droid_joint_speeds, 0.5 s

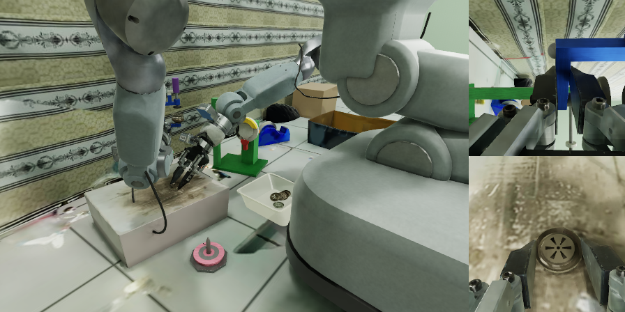R joints -26 89 -53 55 23 -11 -26, 359 297 116, 0 77 -64, 100 0 0, 36. L joints 36 -35 52 -65 -137 14 60, 483 226 251, 71 -71 -1, 0 -1 100, 10. Camera -261 684 518, 64 -65 -40, -71 -70 0

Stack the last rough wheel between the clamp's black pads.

[0.15, -0.28, 0.05, 0.31, 0.06, -0.04, -0.22, 0.76, 0.00, 0.00, 0.00, 0.00, 0.00, 0.00, 0.00, 1.00]
